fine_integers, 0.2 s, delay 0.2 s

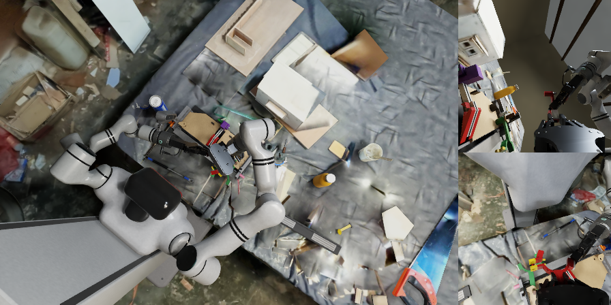R 295 -71 241, -27 22 -94, 32 94 12, 16. L 274 -7 216, 31 -93 18, -44 3 90, 20. Camera 179 -200 1321, 14 11 -98, 63 -78 0
29543,-7089,24149,-4281,-27908,-2514,1648,27411,-682,21596,14144,-646,6169,1965

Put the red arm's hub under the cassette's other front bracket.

29514,-7080,24161,-4265,-27916,-2516,0,27798,-1995,21939,14141,-687,6164,2100
